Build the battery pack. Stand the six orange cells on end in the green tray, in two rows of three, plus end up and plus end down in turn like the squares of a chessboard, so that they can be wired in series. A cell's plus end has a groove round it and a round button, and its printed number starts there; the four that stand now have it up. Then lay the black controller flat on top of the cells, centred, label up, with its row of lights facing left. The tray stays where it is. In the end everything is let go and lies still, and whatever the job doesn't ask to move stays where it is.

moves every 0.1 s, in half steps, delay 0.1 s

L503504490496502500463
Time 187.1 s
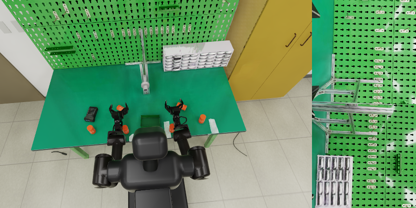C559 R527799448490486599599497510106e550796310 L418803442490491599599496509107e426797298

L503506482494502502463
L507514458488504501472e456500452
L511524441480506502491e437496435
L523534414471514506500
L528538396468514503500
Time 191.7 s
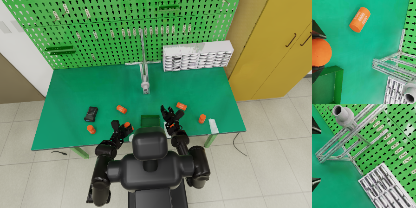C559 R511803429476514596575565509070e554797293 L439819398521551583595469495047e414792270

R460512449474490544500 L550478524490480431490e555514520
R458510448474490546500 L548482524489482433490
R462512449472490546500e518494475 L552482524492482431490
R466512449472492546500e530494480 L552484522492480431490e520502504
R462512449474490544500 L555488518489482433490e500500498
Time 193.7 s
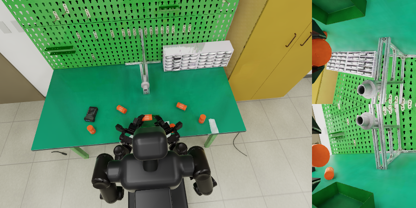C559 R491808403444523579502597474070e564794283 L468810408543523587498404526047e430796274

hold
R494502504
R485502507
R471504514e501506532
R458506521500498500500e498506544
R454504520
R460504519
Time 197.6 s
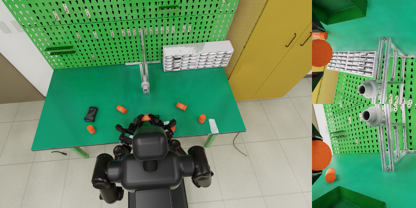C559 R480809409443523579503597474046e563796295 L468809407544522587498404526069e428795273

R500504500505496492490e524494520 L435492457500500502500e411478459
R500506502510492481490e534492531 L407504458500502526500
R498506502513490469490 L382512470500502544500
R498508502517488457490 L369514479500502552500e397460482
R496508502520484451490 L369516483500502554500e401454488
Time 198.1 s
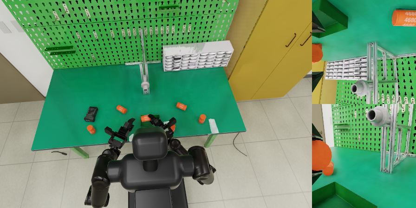C559 R480811409443527578521596482046e567794299 L447810399540531587517405526069e409789266

R498508502522482450490 L371516488499504556500
R498508504522482448490 L373516488499504556500
R498510502522482448490 L373516488501504556500
R498506504522482450490 L375516488499504556500
R498506504522482450490 L373518488497504556500
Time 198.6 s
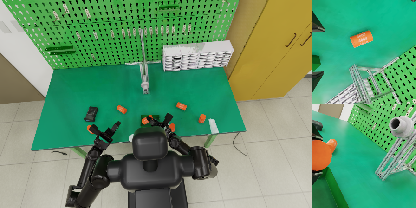C559 R479815409447539575564577505046e574791309 L415815396523546585562425524069e388777263

R498504506524482450490 L375516488500504554500
R498504506522482450490 L375518486500504554500
R498506504522482450490 L375518484500502554500
R498502506524482450490 L375516486500502554500e479468492
R498504504522482448490 L377518486498504554500
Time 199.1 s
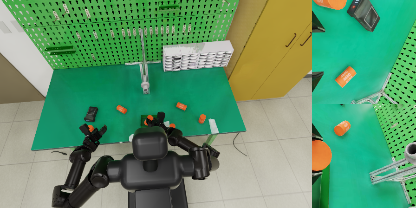C559 R479818409455547576588537529046e577787320 L383819393501552585591465521069e377766262

R498502506520484455490 L391516489498502546500
R498498506517486463490 L406512490501502538500
R500500504512492475490 L439510491500502526500
R498498504509494485490 L462508493499500516500
R498498502505496492490 L484500499500500506500
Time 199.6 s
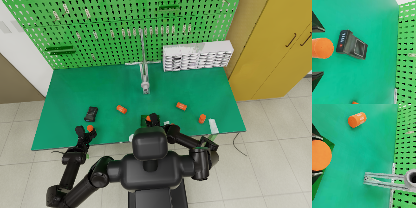C559 R479819410462550578591502542046e577783329 L361822390485550585598498519069e373761262

L494500500
hold
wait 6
R501500508 L500504502
R501500514 L500506504
R501502532 L501516510
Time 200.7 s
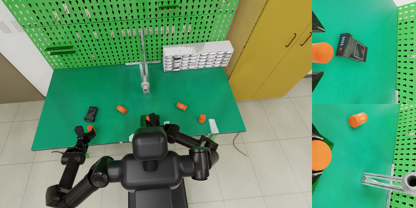C559 R479819411463550578590499544046e576783331 L359823390484550585598500519069e373761262

R500504546 L501522516
R502516550 L500526520
R502526546 L498524522
R502542528 L498524520
R499552512 L498526520
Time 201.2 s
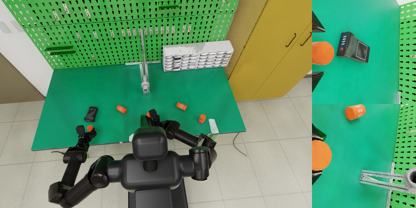C559 R479823421462549578590499544046e573782334 L358828394484551585598500519069e373764266

R498554504 L501524518
R500548502 L503520514
R500532504 L503512510
R498522502 L504510506
R498510500 L504506504
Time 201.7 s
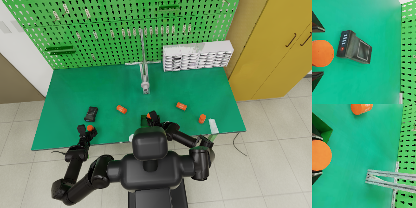C559 R479833423463550578590499543046e570784333 L357833397484550585598500519069e374767270

R500506498 L504504502
hold
hold
L504502498
hold
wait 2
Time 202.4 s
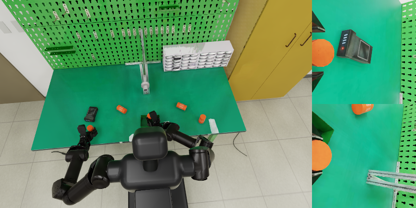C559 R479833423463550578590499543046e570784333 L358833398484550585598500519069e375768271

hold
hold
R500500500500502500524 L500500500500500500461
R500500500500502500524 L500500500500500500461
R500494496500500500519 L500500500500500500472
R505488492500500500506 L500500500500500500484
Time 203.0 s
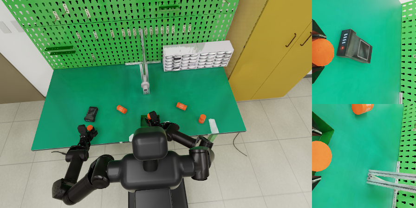C559 R479833423463550578590500543066e570784333 L358833398484550585598500519047e375768271

R509476483 L500488500500500500484
R514466475 L500476500500500500484
R527460466 L502446504502502502490
R542458457 L510424505502504502490
R560474455 L559430511502518502490
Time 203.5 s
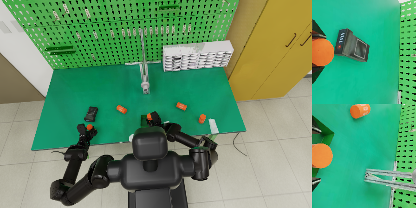C559 R483826417463550578590500543069e577782330 L359827398485551585598499518047e373765270

R568488457 L605448515500530502490
R574500458 L629468514500536500490
R574500458 L633476517500538500490
R574502458 L635486515500536500490
R573502460 L637484519502536502490e495508538
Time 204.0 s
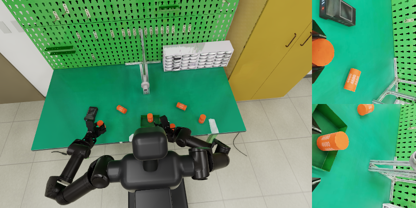C559 R500822406462549579590500543069e594776321 L387818401508550586600500491047e369760272

R574504458498502498500 L639490517500538500490
R576504458 L639490519500538500490
R574504456 L635492521502538500490
R576504458 L637492521502538500490
R565504461 L637494521502536500490
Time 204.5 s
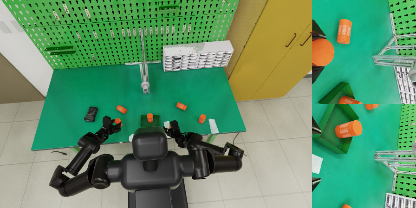C559 R518822397463549579591500542069e608764312 L421817404535551578591500459047e370764283

R555504466498502498500 L639494521502536498490
R536502477 L639498521502536498490
R523502486 L635500521502536498490
R511500493 L619498520502532498490
R504500496 L601498518502526500490
